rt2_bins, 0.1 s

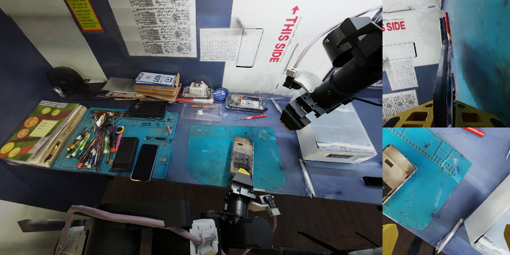R 356 -248 192, 16 12 -98, 60 -80 0, 93. L 222 -110 51, 97 -20 -15, -13 10 -99, 10. Camera 56 9 565, 53 9 -84, 10 -99 -5

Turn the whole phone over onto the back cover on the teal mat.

0 128 128 128 128 128 128 0 130 128 124 129 130 128 255
